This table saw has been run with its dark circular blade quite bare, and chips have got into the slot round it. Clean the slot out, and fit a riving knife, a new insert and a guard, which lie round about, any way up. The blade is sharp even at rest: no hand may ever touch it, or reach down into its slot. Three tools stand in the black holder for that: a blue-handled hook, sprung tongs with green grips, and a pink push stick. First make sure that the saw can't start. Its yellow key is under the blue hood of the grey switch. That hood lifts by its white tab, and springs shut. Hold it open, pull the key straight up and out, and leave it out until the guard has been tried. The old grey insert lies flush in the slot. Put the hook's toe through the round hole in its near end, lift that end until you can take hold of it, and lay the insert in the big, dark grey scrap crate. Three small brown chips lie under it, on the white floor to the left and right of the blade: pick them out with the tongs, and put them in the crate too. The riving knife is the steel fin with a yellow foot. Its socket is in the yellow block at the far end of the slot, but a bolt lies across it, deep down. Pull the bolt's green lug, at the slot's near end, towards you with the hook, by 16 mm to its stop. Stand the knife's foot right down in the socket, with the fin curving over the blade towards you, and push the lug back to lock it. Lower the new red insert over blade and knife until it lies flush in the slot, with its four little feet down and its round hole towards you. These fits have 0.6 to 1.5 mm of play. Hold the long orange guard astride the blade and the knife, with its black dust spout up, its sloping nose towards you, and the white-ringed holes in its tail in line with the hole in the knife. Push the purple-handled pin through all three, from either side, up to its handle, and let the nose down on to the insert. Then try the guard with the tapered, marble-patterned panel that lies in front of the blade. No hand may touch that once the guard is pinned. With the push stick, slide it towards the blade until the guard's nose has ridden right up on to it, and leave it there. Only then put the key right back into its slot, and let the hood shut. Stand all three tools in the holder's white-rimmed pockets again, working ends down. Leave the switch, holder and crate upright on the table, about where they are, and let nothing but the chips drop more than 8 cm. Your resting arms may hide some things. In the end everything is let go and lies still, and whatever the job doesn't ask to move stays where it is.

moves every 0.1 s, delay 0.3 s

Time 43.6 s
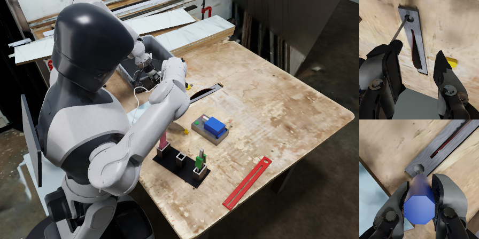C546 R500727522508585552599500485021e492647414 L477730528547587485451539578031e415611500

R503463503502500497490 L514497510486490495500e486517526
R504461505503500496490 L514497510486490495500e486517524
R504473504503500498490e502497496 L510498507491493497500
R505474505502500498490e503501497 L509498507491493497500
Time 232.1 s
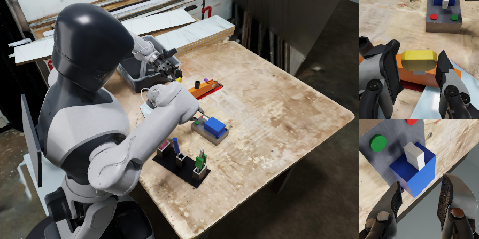C546 R526733479573565522551427545040e498643406 L499718528574530440437500422036e411642528

R500502502
hold
hold
R505504503
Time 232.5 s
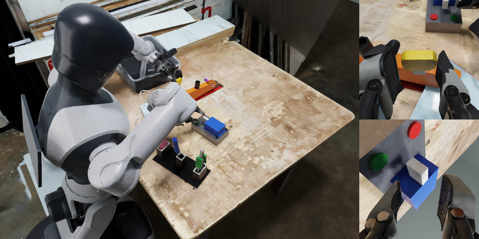C546 R528737481576561523548424544040e496647410 L499718528574530440437500422036e411642528

R510508504
R511509503
R508507503
R504504502
R503503502e507509498
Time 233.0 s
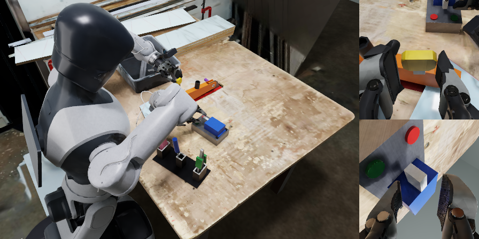C546 R530739482576561524548424544040e497648410 L499718528574530440437500422036e411642528

R504504502e508510497
R505506500
R505504501
R505503502
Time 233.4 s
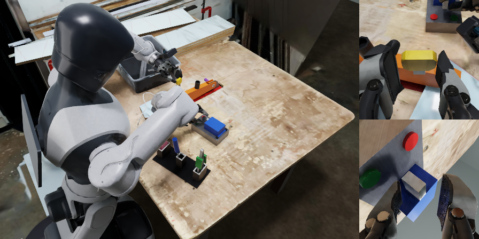C546 R532741483576561524547424544040e498651410 L499718528574530440437500422036e411642528

R504503501
R502502500500500500494
R501501500500500500494
R501500501500500500488
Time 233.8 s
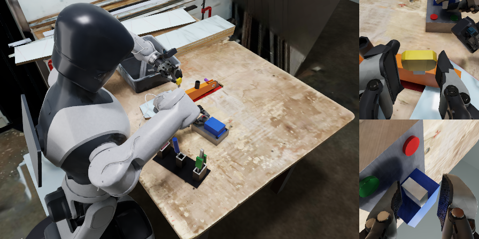C546 R534742483576561524548424544040e499653410 L499718528574530440437500422036e411642528

R501499501500500500488
R501498501501500500488
R502498501501500500488
R502498501501500500494
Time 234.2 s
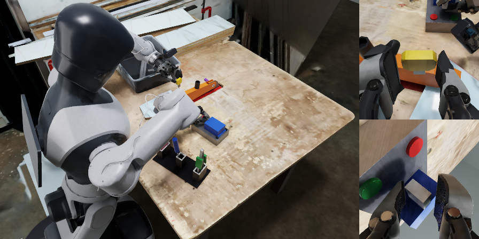C546 R534743483575562523548424545030e500653410 L499718528574530440437500422036e411642528

R502498501501500500494
R502498501500500499494
R502498501500501499504
R502498501
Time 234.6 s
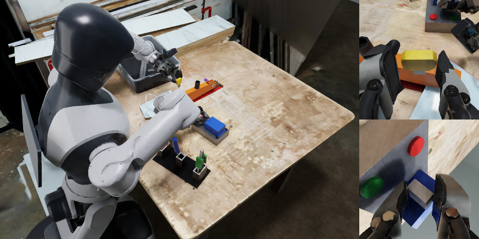C546 R534743483575562524548424545027e500653410 L499718528574530440437500422036e411642528

R501498501e503502498
R501498501e503502497
R501498501
R501498501
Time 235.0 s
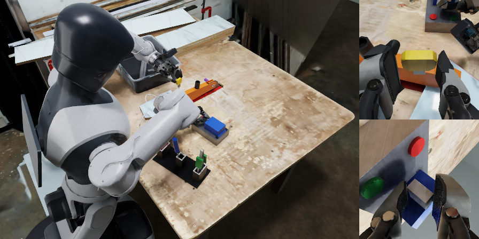C546 R534743483576561523548424545027e500654410 L499718528574530440437500422036e411642528

R502498501
R502498501
R501498501
R501498501
R501498501
R501498501
R502491499506500506500
R502484498512500512500
R504481496514500514500
R505481495514500514500
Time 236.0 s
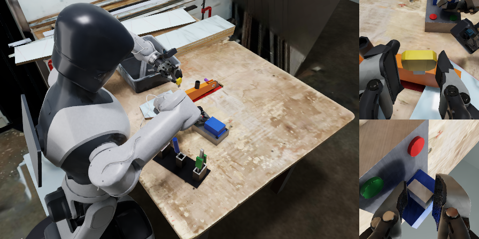C546 R534743483575562524549424543027e501654408 L499718528574530440437500422036e411642528

R506482494514501514500
R507482494514501514500
R506485494513500512500 L508501488
R506487494511500510500 L517502476500501500490
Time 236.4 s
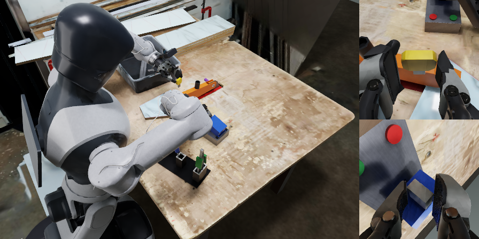C546 R536737482562570536563428530027e510650394 L499718528574530440437500422036e411642528

R506489494509501510500 L521500467500503501490
R504493496506501506500 L513500479
R504493496506500506500 L513501480
R505492495508500508500 L518503475501501500490
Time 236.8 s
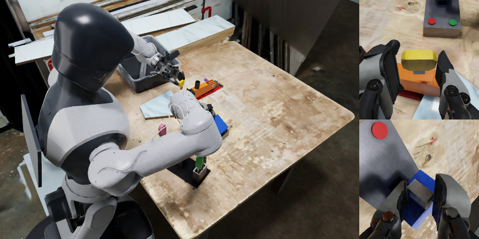C546 R538731480550572548574436519027e516650380 L503718522574531440437500422036e413641527

R506490494509501509500 L521504467500503500490
R504494496506501506500 L512503479
R505494495506500506500 L511506480
R506493494508500508500 L516509475500501501490
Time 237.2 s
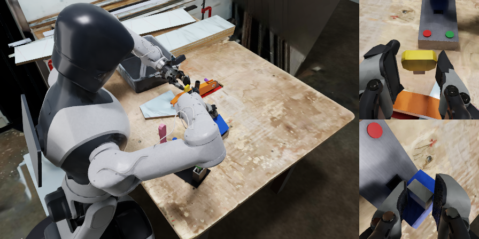C546 R539728478543572555581442513027e518651371 L510719513573531439435500424036e419640524

R507492493510501509500 L519510467500503501490
R505495496506501506500 L512506480e507506498
R505495495506500506500 L512508481e506508499
R506494494508500508500 L517510478500501500490
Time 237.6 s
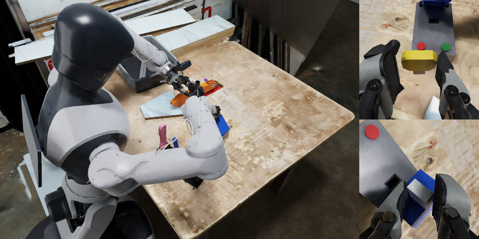C546 R541726476536570562586450508027e519654363 L516721504571532438434500425036e424641521

R508493492510501509500 L519512469
R505496495506501506500 L512507481
R505496495506501506500 L512508481500502501490
R507495494508500508500 L517511478
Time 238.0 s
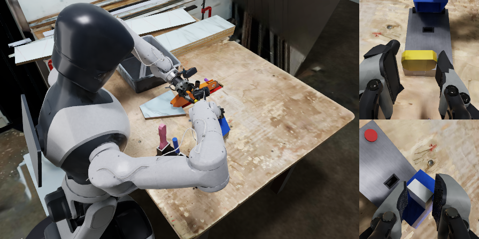C546 R544724474529567568591458503027e520657355 L522725495570532436433500426036e429643519

R509495492509500510500 L520513469501502500490e515514492
R506497495506501506500 L512508481e508510497
R507497495507501506500 L512505484
R508497493508501508500 L515506485
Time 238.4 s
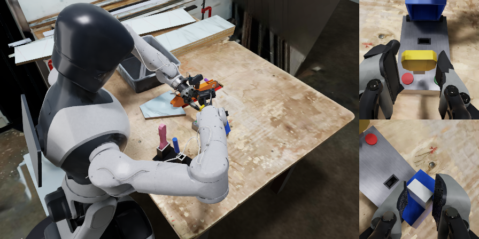C546 R546722472522563575595467500027e520660349 L528729486568534435431500427036e435646516

R509497492508501508500 L514508481500501500490
R506498495506501506500 L511505487
R506498495505501505500 L509504491
R506498495505501505500 L509503492
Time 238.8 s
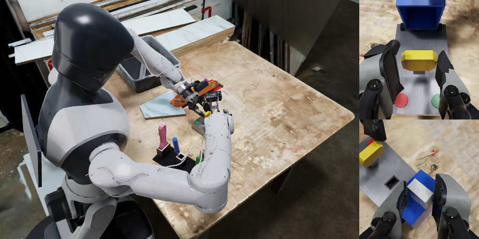C546 R548721470516557581597477497027e519663343 L533732479568534435431500428036e438650514

R506499496505501505500 L508503492
R505499497504501504500 L507502493
R504499497503501503500 L505502495
R504499498503501503500 L505502496
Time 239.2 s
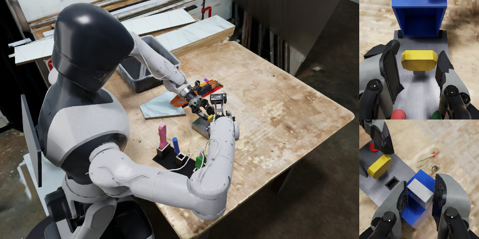C546 R550721468512552584599484495027e519665340 L537734475568534435431500428036e441652511

R504499498503500503500 L505502496
R504499498503500503500 L504501495
R503499498502501502500 L504501495
R502499499 L503501497
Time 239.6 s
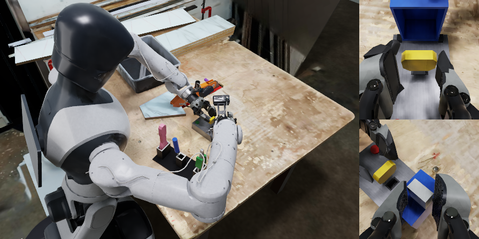C546 R551721467510549586599489495027e518667339 L539734474568534435431500428036e443654510

R502499499 L502501499
R502499499
hold
hold
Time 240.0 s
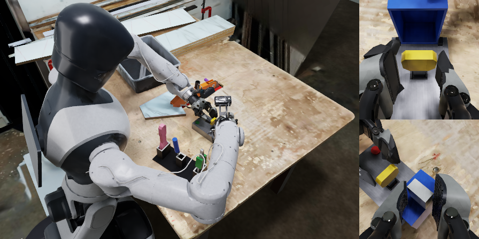C546 R551721466509548587599490495027e518667339 L540735472568534435431500428036e444654509

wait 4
L501502500500501501490
L501505501
L500507501
L499507500
L499506500
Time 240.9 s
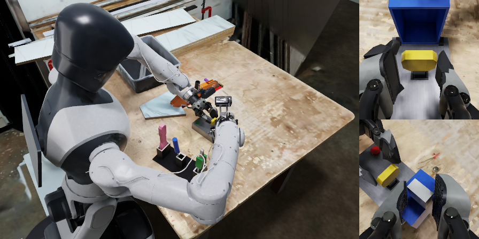C546 R552721466509548587599491494027e518667338 L541736472567534434430500428036e444655509

L500506501
L499506501
L499507501
L499505501
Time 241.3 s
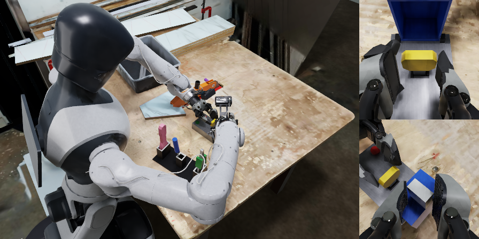C546 R552721466509548587599491494027e518667338 L541738472567534434430499428036e445657509

L499502501e504500495
L500501501e503499495
hold
hold
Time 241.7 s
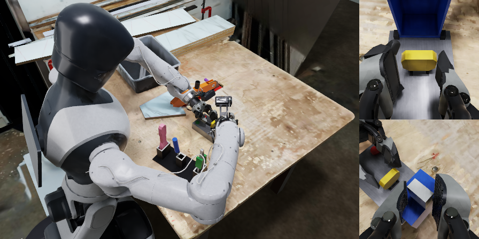C546 R552721466510548587599491494027e518667338 L541739472567534434430499428036e445659509

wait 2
L499502501
L499504501
L499505501
L499506500
L499507500
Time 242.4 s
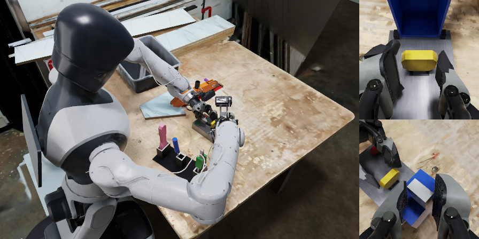C546 R552721466510548587599491494027e518667338 L541740472567534434430499429036e446658508

L499506501
L499504501500501500522
L499503501500501500522e503501496
L499502500500500500518e503499496
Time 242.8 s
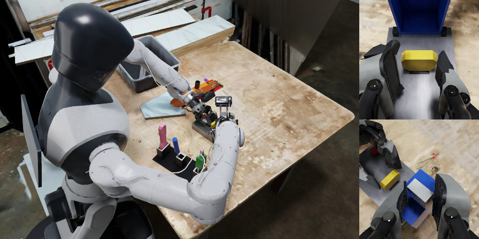C546 R552721466510548587599491494027e518667338 L541741472567534434430499428036e446660507

hold
hold
hold
hold
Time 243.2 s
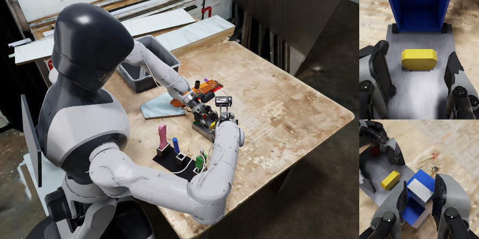C546 R552721466510548587599491494027e518667338 L540743473567534434430499429055e447661507

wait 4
L491492510
L482485519
L479481526
L486487517
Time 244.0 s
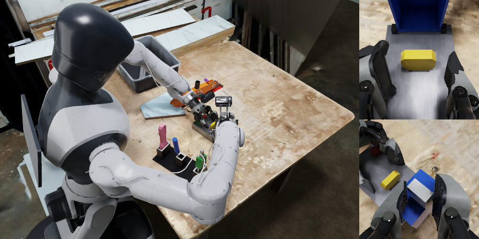C546 R552721466510548587599491494027e518667338 L540742473567534433429499429055e446659507

L486487518
L482485521500499501500
L481481528
L487486518
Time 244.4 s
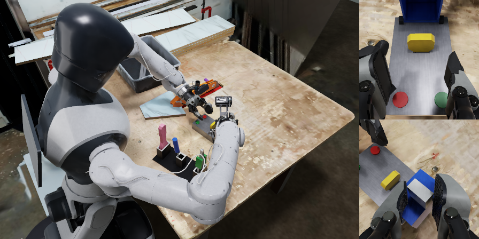C546 R552721466510548587599491494027e518667338 L533736480567534434430500429055e441652511

L488487519501499500500e482489512
L483485521501499501500e477487514
L482479527
L488485518500499500500
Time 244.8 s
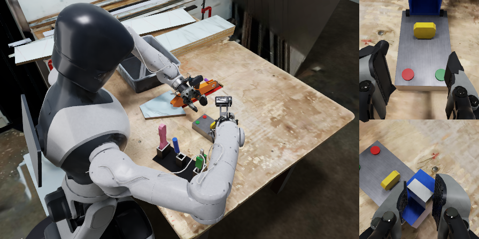C546 R552721466510548587599491494027e518667338 L526730489567535435431499428055e435646515

R497500503497500497500 L488487518500498500500
R494500506494500493500 L483485521
R492500508492500491500 L481481527501498500500
R495500506494500494500 L487486519
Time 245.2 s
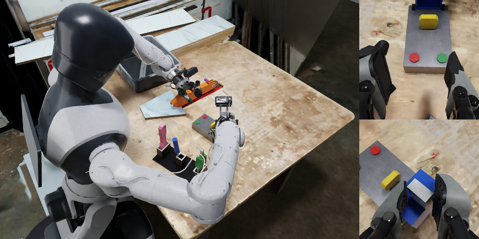C546 R552721466510548587599490494027e518667339 L520724497568535436432500427055e427642520

R494501506494500494500 L487486518e480494508
R493502508492500492500 L483485521500499500500e476494509
R492502509491500491500 L482480527
R494502506494499494500 L487486518
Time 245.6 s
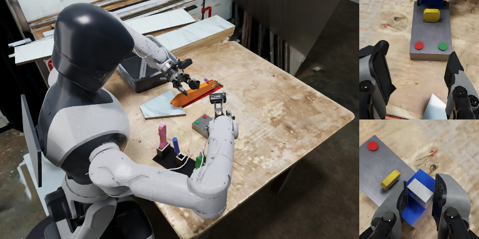C546 R550721468515555582598481495027e519664342 L514718506569536437433500426055e420637522

R492503508492499492500 L496494509
R489505511488500488500 L499499502
R486508513486499485500
R486509513486499485500
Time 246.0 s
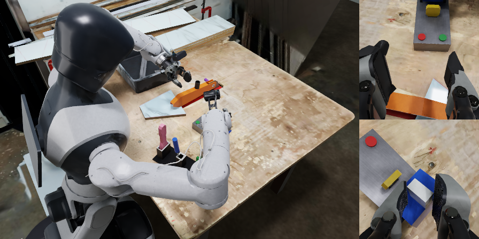C546 R547722471521562576596470497027e520661347 L508712513570536438434500425055e413635524

R487511512486499486500
R487512512486499486500
R488513511485499486500
R488514511485499486500
